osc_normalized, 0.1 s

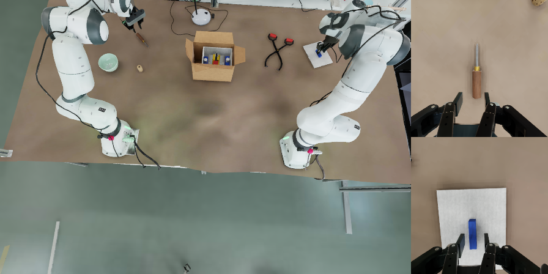R 617 -714 43, -1 -1 -100, 37 -93 1, 38. L 669 487 86, 0 0 -100, -69 73 0, 42. Camera -317 -10 1201, 26 1 -97, 6 -100 1

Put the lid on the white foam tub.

[0.000, 0.000, -0.024, 0.000, 0.000, 0.000, 0.13, 0.000, 0.000, 0.000, 0.000, 0.000, 0.000, 0.05]
